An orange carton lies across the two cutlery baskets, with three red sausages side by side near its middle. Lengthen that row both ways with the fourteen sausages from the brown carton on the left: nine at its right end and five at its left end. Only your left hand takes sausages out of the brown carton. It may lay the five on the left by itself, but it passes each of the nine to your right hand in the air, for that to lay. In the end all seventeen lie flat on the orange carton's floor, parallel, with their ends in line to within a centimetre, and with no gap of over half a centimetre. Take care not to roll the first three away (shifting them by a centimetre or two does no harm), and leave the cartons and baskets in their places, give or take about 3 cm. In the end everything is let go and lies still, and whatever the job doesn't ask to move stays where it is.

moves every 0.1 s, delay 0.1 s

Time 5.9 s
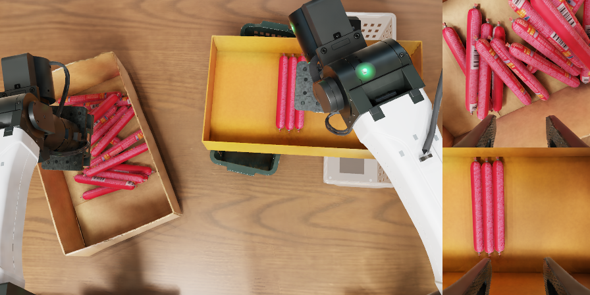C576 R526667309503595532600499492039 L423688294500599512508488599037

L499506509500532508500
L500507509500532508500
L500507510500532508500
L500506510501533508500
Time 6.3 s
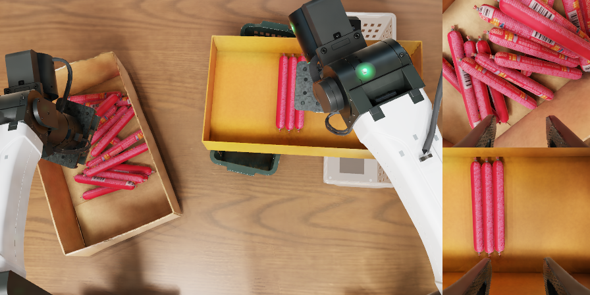C576 R526667309503595532600499492039 L423690297499599513535488593037

L499506510501533508500
L499506510501533508500
L500507509500532508500
L500507509500532508500
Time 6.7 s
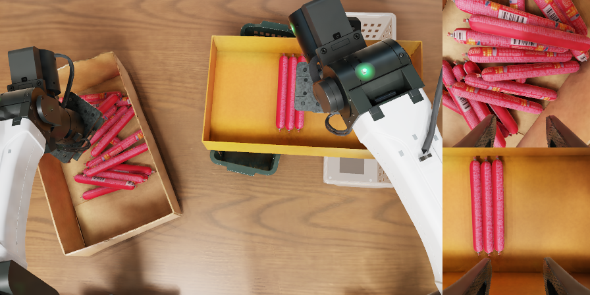C576 R526667309503595532600499492039 L422691300499599516560488579037

L500507509500532508500
L500506510501532508500
L500506510501532508500
L500506510501532507500
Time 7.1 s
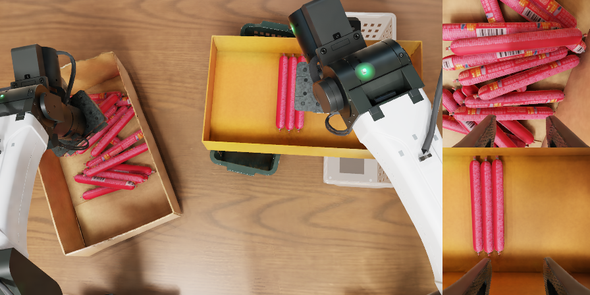C576 R526667309503595532600499492039 L422694303499598517580491559037

L501507510501532507500
L501507511502532507500
L501506511502532507500
L501506509501532507500
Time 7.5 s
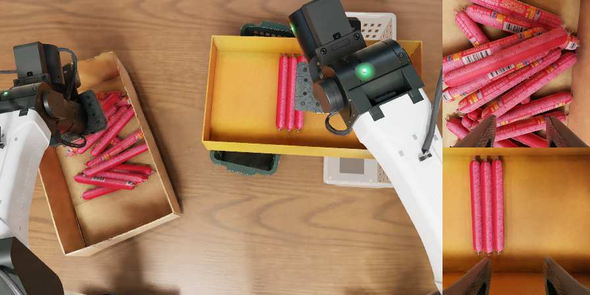C576 R526667309503595532600499492039 L421696306498598520594495535037

L502507509501532506500
L502506511502532506500
L502506511503532506500
L502505511503532506500
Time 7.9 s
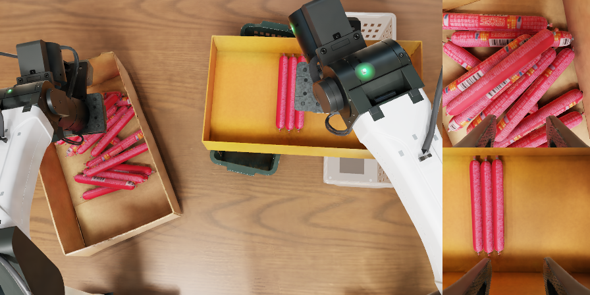C576 R526667309503595532600499492039 L421698309499598522600500507037

L501506510503532506500
L501507509502531506500
L501507509503531506500
L501507510503531506500
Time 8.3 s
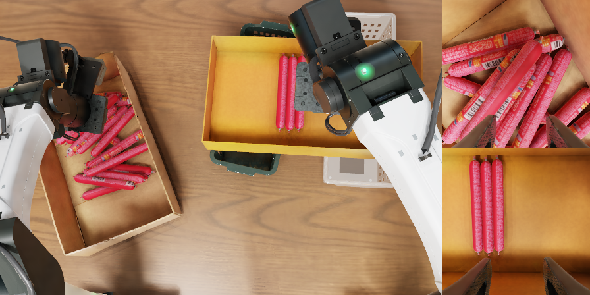C576 R526667309503595532600499492039 L421699312500597525598505479037

L501507510503531506500
L501508509503531506500
L501508509503531506500
L502507509503531506500
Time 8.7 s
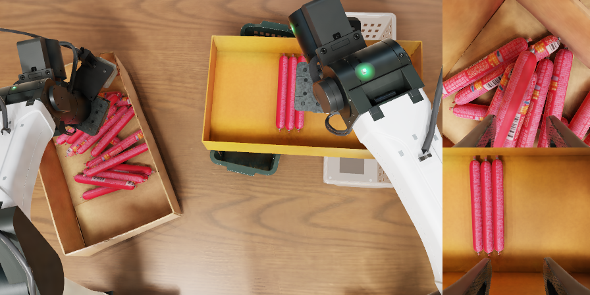C576 R526667309503595532600499492039 L421702315502596527588511454037

L502508509503531506500
L502511508502523504500
L502513506501516502500
L502514505500510501500
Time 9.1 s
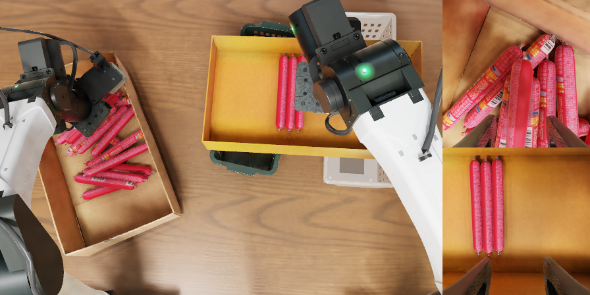C576 R526667309503595532600499492039 L420705317504596528574516434037

L502509503500506500500
L502508503500504500500
L502507503501503500500
L502509503500503499500
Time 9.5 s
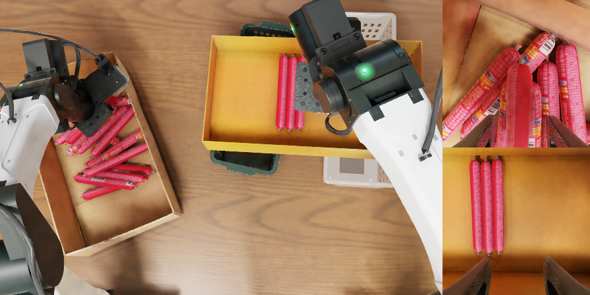C576 R526667309503595532600499492039 L420708317505596527571515431037

L502510502499503499500
L502512501499503499500
L502508502500503499500
L502504503501503500500
